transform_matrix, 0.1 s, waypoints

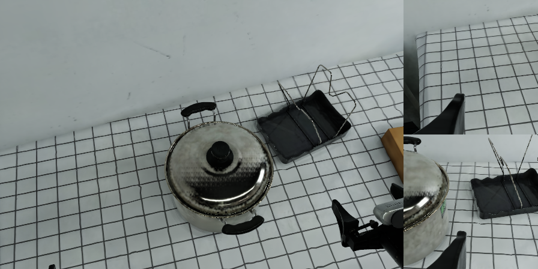R 186 -305 231, 90 -4 -42, -4 -100 2, 100. L 226 256 248, 85 -16 -51, -21 -98 -5, 91. Camera 23 37 834, 52 -16 -84, -30 -95 0
right matrix: 0.426 -0.038 0.904 0.186 0.005 -0.999 -0.044 -0.305 0.905 0.024 -0.425 0.231; gripper: 0.100
left matrix: 0.488 -0.211 0.847 0.226 -0.148 -0.976 -0.158 0.256 0.860 -0.048 -0.507 0.248; gripper: 0.091

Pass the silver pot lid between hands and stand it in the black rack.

right matrix: 0.448 -0.042 0.893 0.201 0.007 -0.999 -0.051 -0.306 0.894 0.029 -0.447 0.263
left matrix: 0.538 -0.317 0.781 0.260 -0.207 -0.948 -0.242 0.217 0.817 -0.032 -0.575 0.274; gripper: 0.089
